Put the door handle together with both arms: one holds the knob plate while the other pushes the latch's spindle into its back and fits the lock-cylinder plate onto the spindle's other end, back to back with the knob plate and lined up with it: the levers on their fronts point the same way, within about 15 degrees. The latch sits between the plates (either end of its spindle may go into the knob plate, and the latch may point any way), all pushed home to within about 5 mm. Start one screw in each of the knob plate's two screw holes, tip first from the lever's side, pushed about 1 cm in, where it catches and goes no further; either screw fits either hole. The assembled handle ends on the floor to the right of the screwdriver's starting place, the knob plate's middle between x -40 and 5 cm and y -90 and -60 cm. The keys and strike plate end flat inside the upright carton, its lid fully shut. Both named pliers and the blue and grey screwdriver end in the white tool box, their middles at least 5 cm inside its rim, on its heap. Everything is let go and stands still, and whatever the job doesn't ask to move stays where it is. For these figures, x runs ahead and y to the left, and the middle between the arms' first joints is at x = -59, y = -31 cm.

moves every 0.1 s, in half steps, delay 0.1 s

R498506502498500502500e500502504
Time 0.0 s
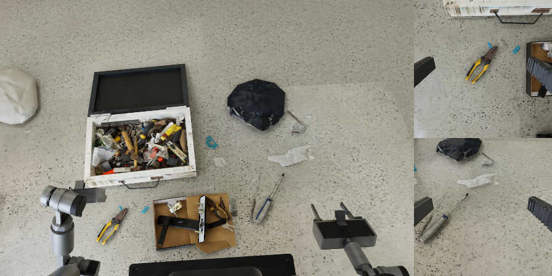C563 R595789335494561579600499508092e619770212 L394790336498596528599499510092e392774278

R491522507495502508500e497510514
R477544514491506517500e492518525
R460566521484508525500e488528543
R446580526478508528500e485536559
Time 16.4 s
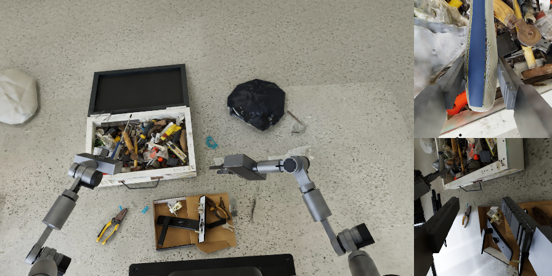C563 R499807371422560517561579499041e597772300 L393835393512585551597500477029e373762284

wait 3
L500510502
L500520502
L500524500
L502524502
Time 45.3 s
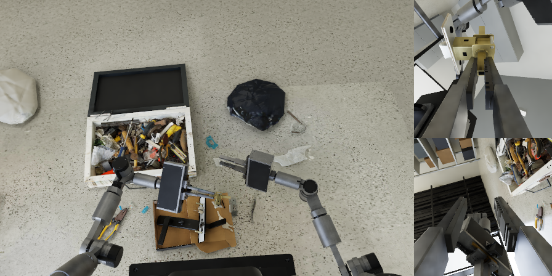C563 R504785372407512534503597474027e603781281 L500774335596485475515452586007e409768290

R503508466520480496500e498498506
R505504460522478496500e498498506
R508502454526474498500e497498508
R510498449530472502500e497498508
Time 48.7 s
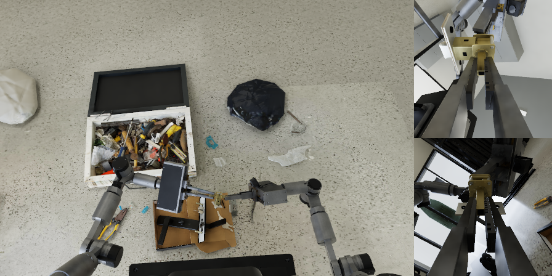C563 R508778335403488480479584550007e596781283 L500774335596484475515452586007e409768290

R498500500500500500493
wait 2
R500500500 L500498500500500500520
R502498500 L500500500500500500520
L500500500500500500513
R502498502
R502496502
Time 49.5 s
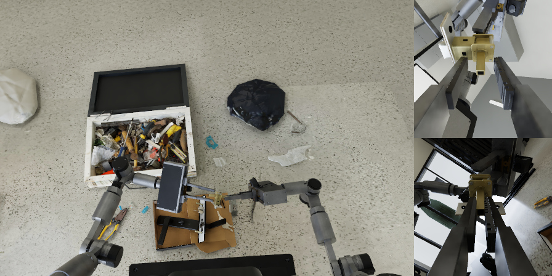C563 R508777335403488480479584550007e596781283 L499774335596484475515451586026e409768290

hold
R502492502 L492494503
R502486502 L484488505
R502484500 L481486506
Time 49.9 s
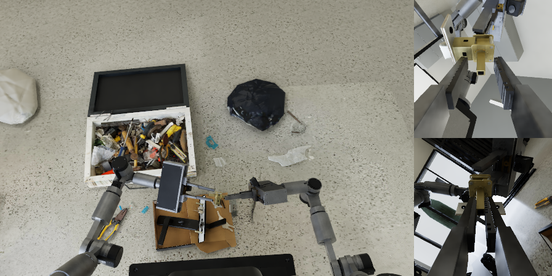C563 R508776335403488480479585549007e596781283 L499773335596484475515451586026e409768290

R500484500 L483486507
R500484500 L482484504
R502484500 L482486504
R502484500 L481486506500500500519
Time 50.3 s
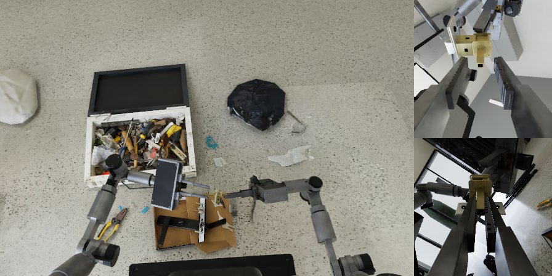C563 R508772335403488480479584549007e596781283 L495770336596484475515451586026e407767290

R502484500 L481486506498500500519
R500490500 L490492503500500500509
hold
hold
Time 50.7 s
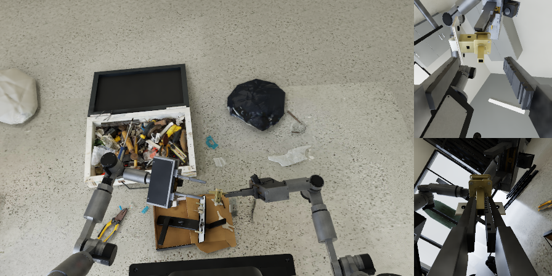C563 R508770335403488480479584550007e597781283 L492767337596484475515452586045e405767290

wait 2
L500510496502502502500e500500502
L501538488509502513500e494500500
L498574478520504526500e485506493
L488608471531508537500e481506492
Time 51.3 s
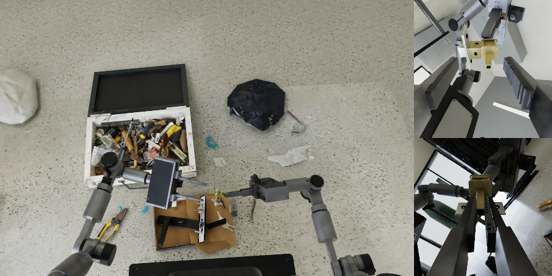C563 R508770335403488480479584550007e597781283 L492773335596492473519448583045e404767290

L477634468538512545500e475506490
L460650469544516552500e471506488
L440656473550520554500e467508485
L423652482556524553500e465508483
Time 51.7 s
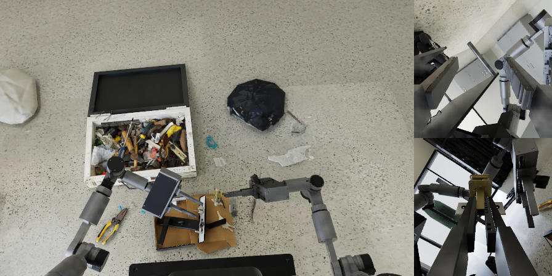C563 R508770335403488480479584550007e597781283 L485802329588535467548437561045e398768288

L412638493556528551500e465508481
L405620502556532549500e467506483
L411596513555534543500e469504483
L418574519549532538500e471504484
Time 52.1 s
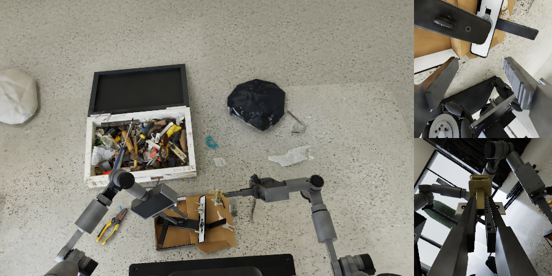C563 R508770335403488480479584550007e597781283 L467831328560576476580443519045e391770284

L430552520542530532500e475502486
L448532518534526525500e479502488
L465520515527520516500e485502491
L481510510515512509500e493502493
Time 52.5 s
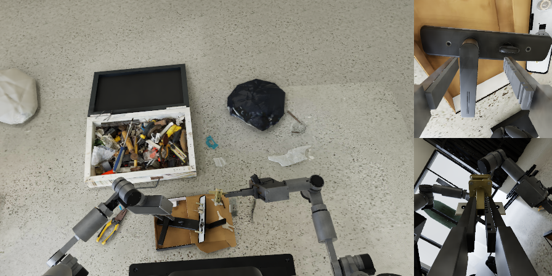C563 R508770335403488480479584550007e597781283 L454841332538592491591461487045e386770281

L492504503504504504500e498500500
hold
hold
hold
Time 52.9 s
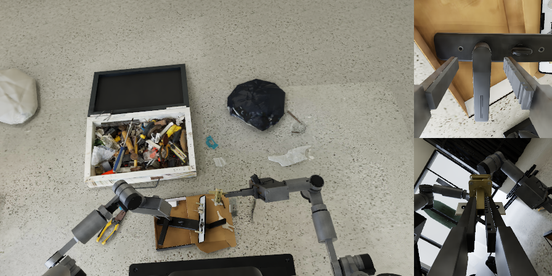C563 R508770335403488480479584549007e597781283 L452842333535593493592464482045e385771280

hold
L504508498
L510518497502500498500
L510522497
L508522495
L508520497
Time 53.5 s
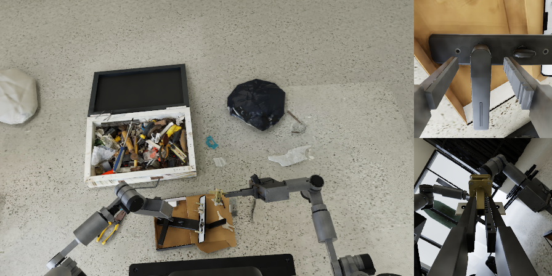C563 R508770335403488480479584549007e597781283 L453845332536593494591464482045e386772280

L508522499
L508522499
L508520499
L506514499
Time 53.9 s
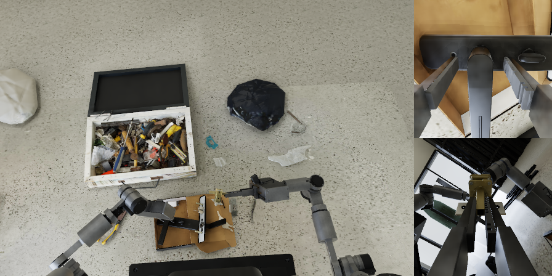C563 R508770335403488480479584549007e597781283 L455850332536593494591464482045e388773279

L504510498
L502506500500502500460
L500502500500500500460
L500500500500500500466
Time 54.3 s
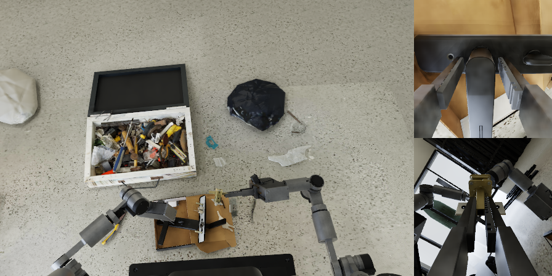C563 R508770335403488480479584549007e597781283 L456852332535593494591464481028e389773279

L500500500500500500479
L500500500500500500480
L500500500500500500480
L504490500
L508482501
L508478501
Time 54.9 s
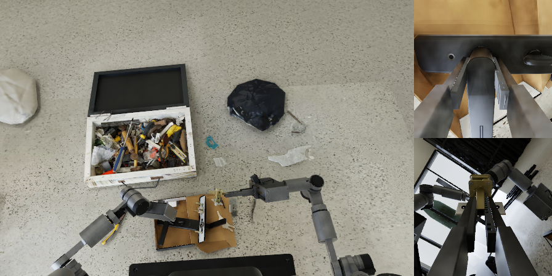C563 R508770335403488480479584549007e597781283 L456851331535593494591464481022e389773279

L506476500
L502478498
L502478498
L502476500
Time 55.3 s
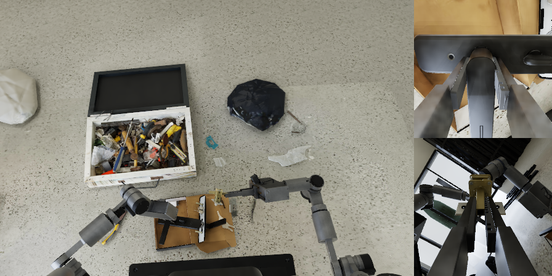C563 R508770335403488480479584549007e597781283 L457846331535593494591464481022e389773280

L504476500
L504478498
L502478498
L502486500
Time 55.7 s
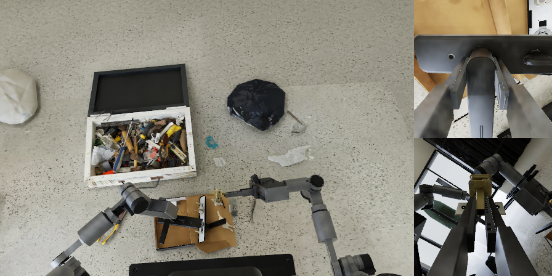C563 R508770335403488480479584549007e597781283 L458841331535593494591464481022e388772280

L502496500
hold
hold
L504496500500500498490e498498500
L514484501501504490490e492496501
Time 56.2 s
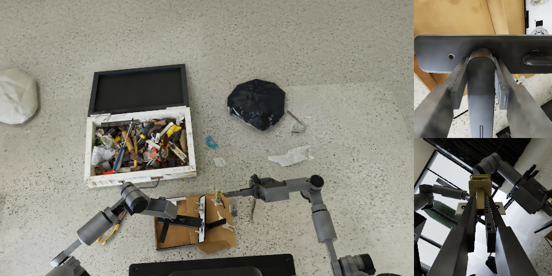C563 R508770335403488480479584549007e597781283 L458840331536593494591464481022e388772281

L526468500502508480490e482492502
L538450501502508472490e474488504
L544430502503510464490e468484503
L548410504505512458490e461482505
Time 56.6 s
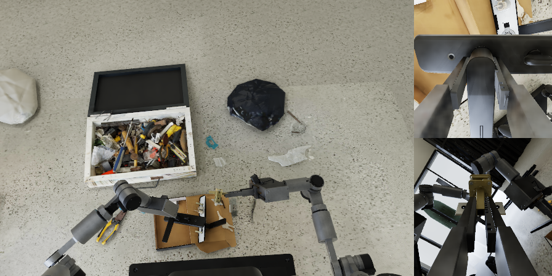C563 R508770335403488480479584549007e597781283 L465831331551586492582449475022e384770281

L550394506510510455490e459478505
L546378508512508453490e458476502
L539366509512508453490e458474502
L531360511514506455490e460472503
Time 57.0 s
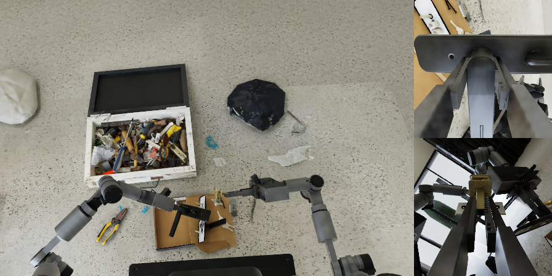C563 R508770335403488480479584549007e597781283 L475807332577564493558427464022e375765282

L523360510514504457490e460474501
L515366507513502461490e464474499
L507380507513500467490e468478497
L502400504510500473490e474482498
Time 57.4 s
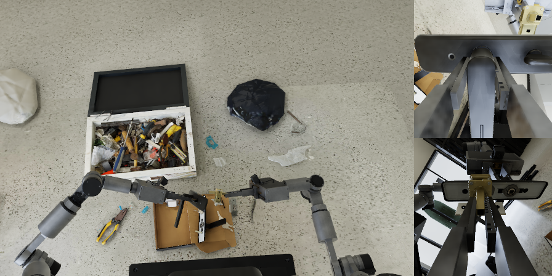C563 R508770335403488480479584549007e597781283 L481777334593538496532417454022e367760282

L500424504506498478490e480486498
L498456502503498488490e488492497
L498486500e496496500
hold
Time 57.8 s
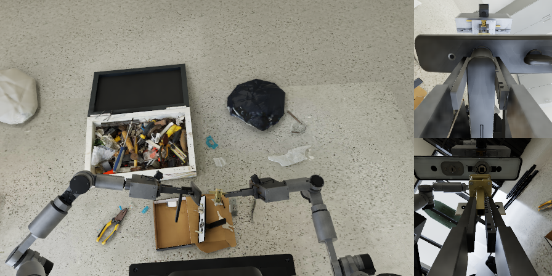C563 R508770335403488480479584549007e597781283 L480764335597526498521416451022e363757281

hold
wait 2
R478498500e488500503
R438490499e465498505
R430488496e461498505
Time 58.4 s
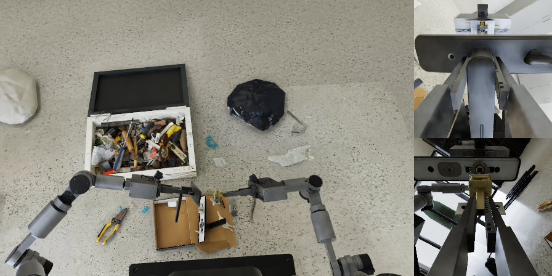C563 R505770335403488480479585549007e595781283 L480764335597525498521416451022e363757281

R466492497e480498502
R492496499
hold
hold
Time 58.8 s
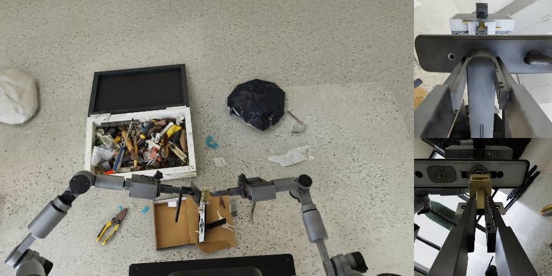C563 R498768335403488480479585549007e591780283 L480764335597525498521416451022e363757281

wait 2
R500498500
R498496500
R494496500
R492498501
R492498501
R492498499
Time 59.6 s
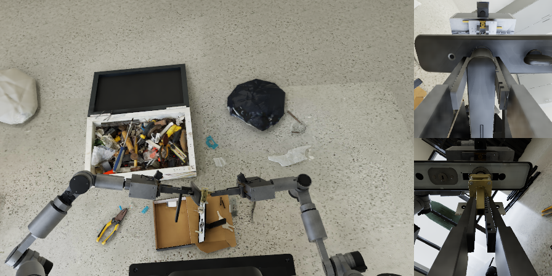C563 R497768335403488480479584549007e590780284 L480764335597525498521416451022e363757281

R490498499
R490498501
R496498502
R496498500
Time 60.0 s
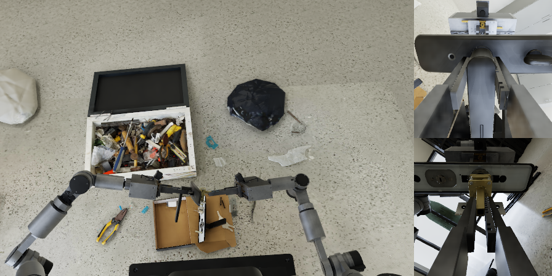C563 R495767335403488480479584550007e589780284 L480764335597525498521416451022e363757281

R494500500
R494500500
R494498500
R494498500
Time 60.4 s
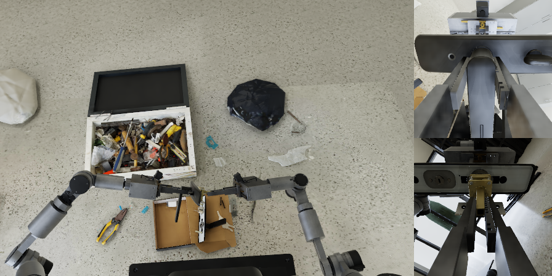C563 R494767335403488480479584549007e589780284 L480764335597525498521416451022e363757281

R494498501
R494498501
R494498500
R494498500
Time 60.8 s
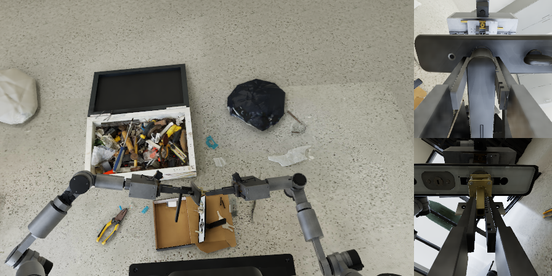C563 R492767335403488480479584550007e588780284 L480764335597525498521416451022e363757281

R494498500
R494498500
R494498501
hold
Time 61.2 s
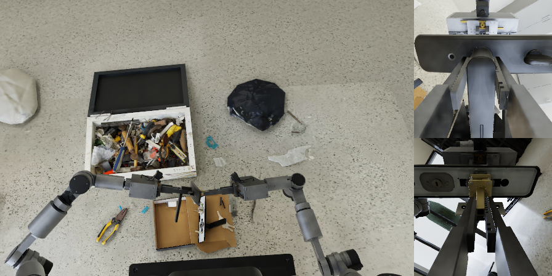C563 R491766335403488480479584549007e587780284 L480764335597525499521416451022e363757281

hold
hold
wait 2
R500500500500498500514
R500500500500498500511
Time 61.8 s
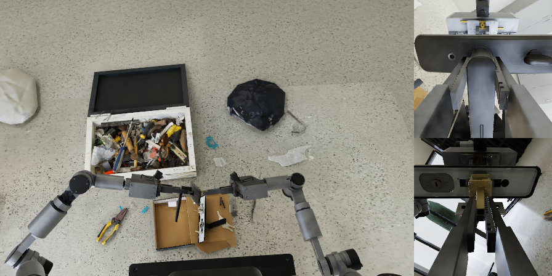C563 R491766335403488480479584549010e587780284 L480764335597525499521416451022e363757281

R500500498500500500506
hold
hold
hold
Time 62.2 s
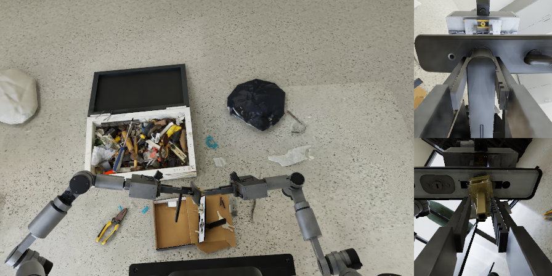C563 R491766335403488480479584549018e588780285 L480764335597525498521416451022e363757281

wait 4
R531500509e518500503
R591496520e549498508
R601496520e556498507
R549500512e528500502
R510500503
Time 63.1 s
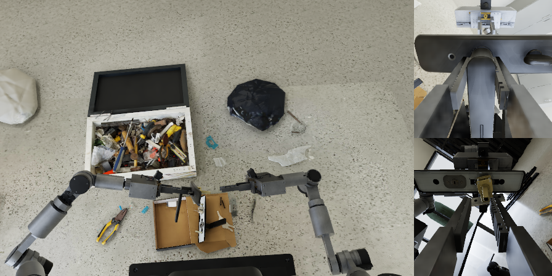C563 R505765338403488480479584549018e595779286 L480764335597525498521416451022e363757281

hold
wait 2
L503506514502496500490e506504500
L510524553508486499490e522518500
L516550598516474499490e540534497
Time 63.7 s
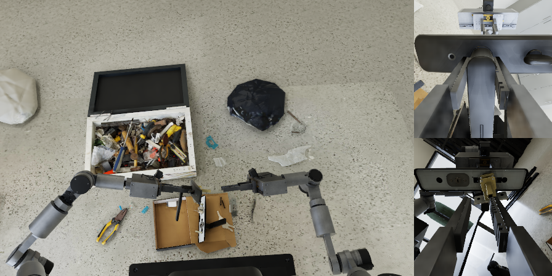C563 R506765338403488480479584549018e595779286 L481765338597525502523417450022e365758281

L515574628522466502490e559546493
L510596639526460504490e571554486
L507612635527456508490e582556481
L502624619527458516490e588554475
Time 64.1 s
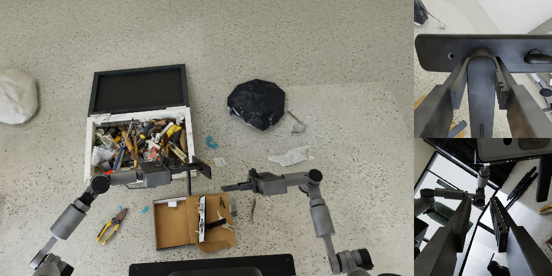C563 R506765338403488480479584549018e595779286 L483783366591525533540428444022e378768280

L500626592524462520490e591546473
L503616562522470522490e585538473
L503600538518478522490e572528476
L506572521513484517490e556518481
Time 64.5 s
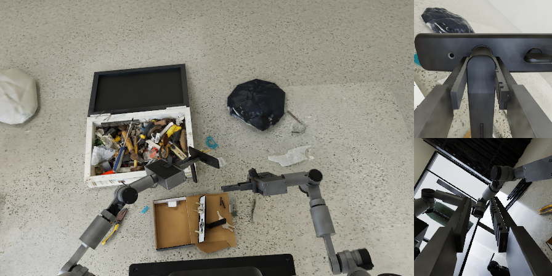C563 R506765338403488480479584549018e595779286 L482809384575529559564446445022e395777274

L507542509507492509490e533510489
L504516502e512504497
hold
hold
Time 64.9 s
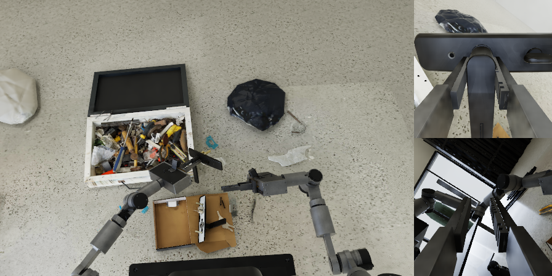C563 R506765338403488480479584549018e595779286 L483817386570530565570453447022e402779272

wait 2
R494508498500500496500e500500498
R481528492497498486500e498500502
R467556485490492473500e495496510
R457586480487490461500e493494515
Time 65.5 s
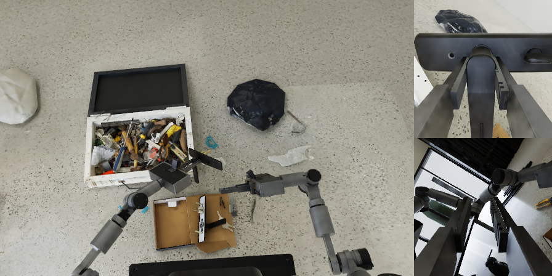C563 R503770337403495478485587547018e595779287 L483817386570530565570453447022e402779272

R456608478488492449500e491492517
R463624481491494441500e488490521
R477638488493496435500e488488525
R496644498496502431500e488486527
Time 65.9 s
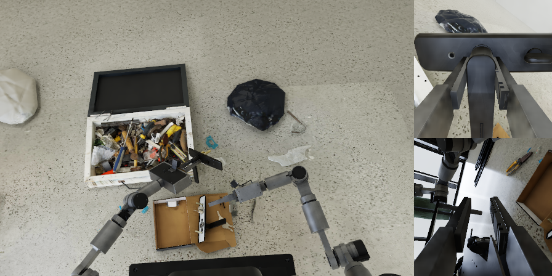C563 R495795333409532472520590539018e593777291 L483817386570530565570453447022e402779272

R515638511502508432500e488486525
R532628525507510434500e488486525
R545614538511512439500e488484525
R552592548516514447500e490486523
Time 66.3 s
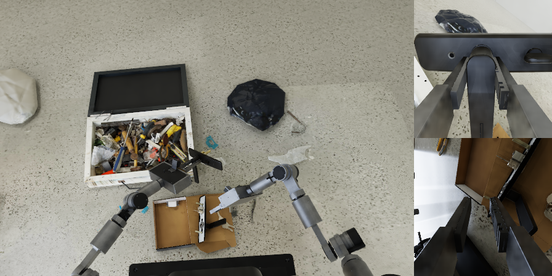C563 R500825336435573478564568537018e590774296 L483817386570530565570453447022e402779272

R554572555518516453500e492488519
R546550552517514463500e493488517
R537530541514508475500e495492512
R522516524509506487500e498496506
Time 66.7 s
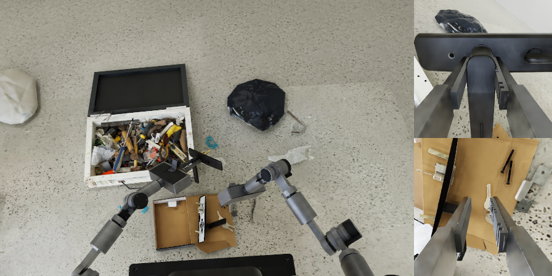C563 R510839347460592494585539535018e589772300 L483817386570530565570453447022e402779272

R507506509504502494500e500498502
hold
hold
hold
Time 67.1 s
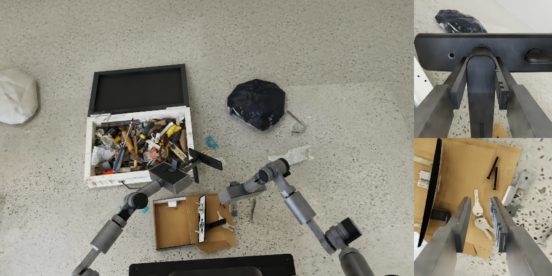C563 R512840349464593498587534535018e588771301 L483817386570530565570453447022e402779272

hold
R500512502502502496500e494500498
R500538502509506487500e485506491
R500560504518510477500e475510482
R496564506526508476500e470512477
R489548507526506482500e474510478
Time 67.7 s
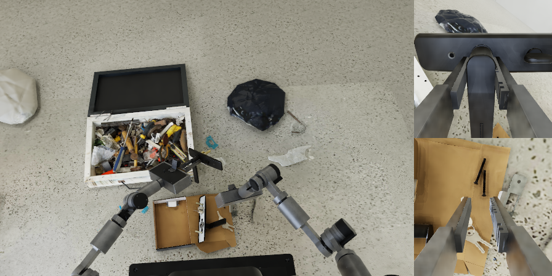C563 R513849351476597509593520532018e585772299 L483817386570530565570453447022e402779272

R490528505517504489500e481506486
R496510502506500495500e492502495
hold
hold
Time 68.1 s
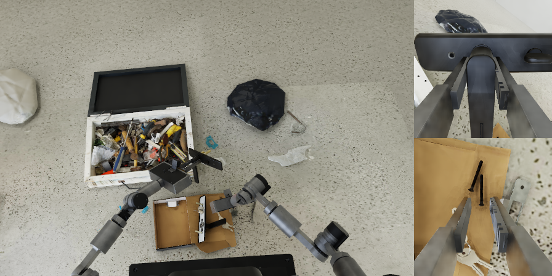C563 R511854351483597519594510532018e581774296 L483817386570530565570453447022e402779272

hold
hold
R500510500502500500493
R498520500502500500493
R498514498
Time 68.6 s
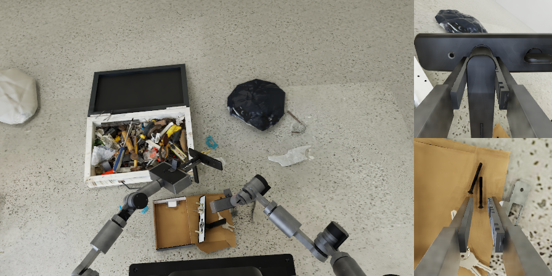C563 R511856352483596520594510532014e581774296 L483817386570530565570453447022e402779272

R496512502
R496514504
R498512504
R498508502
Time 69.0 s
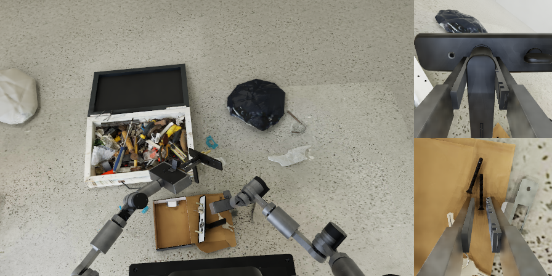C563 R510859352483596520594510532012e580774295 L483817386570530565570453447022e402779272

R498506502
R498504502
R498504500
hold
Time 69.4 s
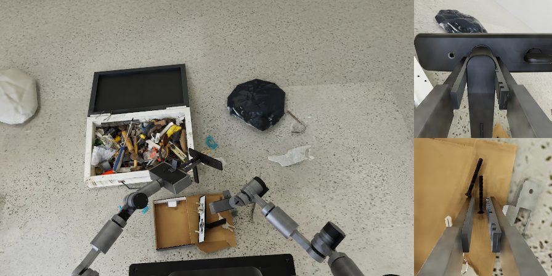C563 R510860352483596520594510532012e579774295 L483817386570530565570453447022e402779272

hold
R500500500500500502488
R500500500500500502488
hold
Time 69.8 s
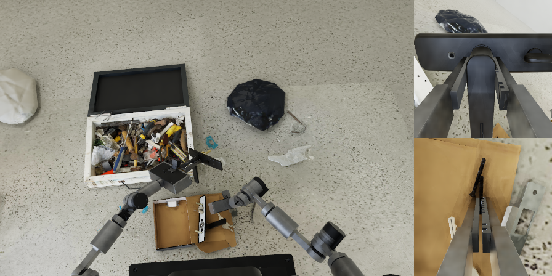C563 R509860352482596520594511532003e579774295 L483817386570530565570453447022e402779272

hold
hold
R504492500
R506484502
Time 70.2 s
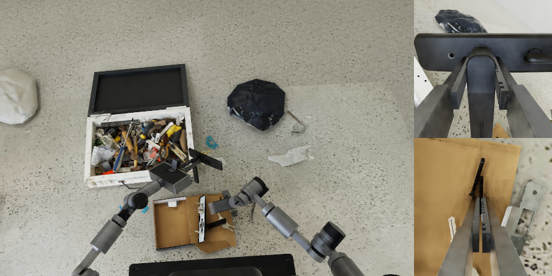C563 R509860352482596520594511532002e579774295 L483817386570530565570453447022e402779272

R506482502
R508482503
R508484501
R508484501
